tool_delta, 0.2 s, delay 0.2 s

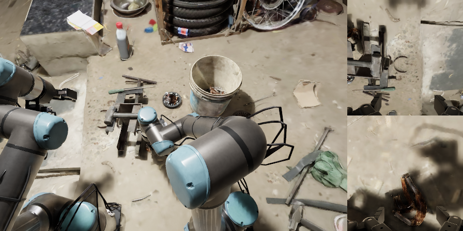R -131 975 475, -6 100 7, 31 9 -95, 88. L -416 593 470, -4 90 44, -100 -1 -6, 88. Camera 1004, -1 83 56, 100 2 0

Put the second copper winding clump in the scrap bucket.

R500502506500500500500
